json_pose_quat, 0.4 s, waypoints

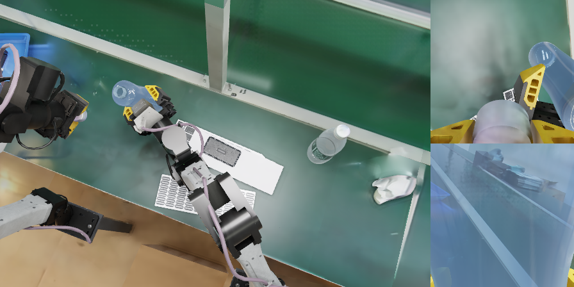R 352 194 146, 52 85 5, 80 -51 32, 62. L 229 268 260, 37 -6 -93, 89 -26 37, 32. Camera 74 -122 1031, 25 9 -96, 35 -94 0
{"right": {"position": [0.352, 0.194, 0.146], "rotation": [0.248, -0.538, -0.428, -0.682], "gripper": 0.062}, "left": {"position": [0.229, 0.268, 0.260], "rotation": [0.138, 0.784, 0.591, 0.133], "gripper": 0.032}}

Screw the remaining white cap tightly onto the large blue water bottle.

{"right": {"position": [0.348, 0.192, 0.147], "rotation": [0.245, -0.528, -0.434, -0.688], "gripper": 0.057}, "left": {"position": [0.255, 0.237, 0.297], "rotation": [0.158, 0.753, 0.629, 0.114], "gripper": 0.026}}
